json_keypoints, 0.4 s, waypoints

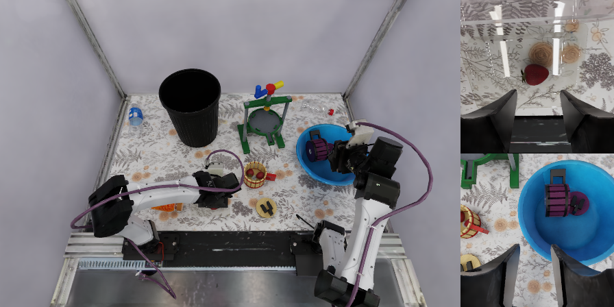R 226 -324 276, 85 15 -51, 17 -98 0, 39. L 143 77 71, 41 1 -91, 0 -100 -1, 52. Camera -177 8 961, 51 1 -86, 1 -100 -1
{"right": {"points": [124.7, -341.5, 336.9, 221.1, -294.3, 275.6, 231.4, -352.8, 275.5]}, "left": {"points": [93.3, 75.5, 180.8, 142.8, 40.9, 71.1, 142.6, 112.7, 71.8]}}

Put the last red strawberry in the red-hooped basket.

{"right": {"points": [124.7, -341.5, 337.0, 221.1, -293.9, 275.7, 231.5, -353.3, 275.6]}, "left": {"points": [95.6, 76.6, 184.0, 152.0, 44.6, 76.8, 149.2, 116.6, 78.0]}}
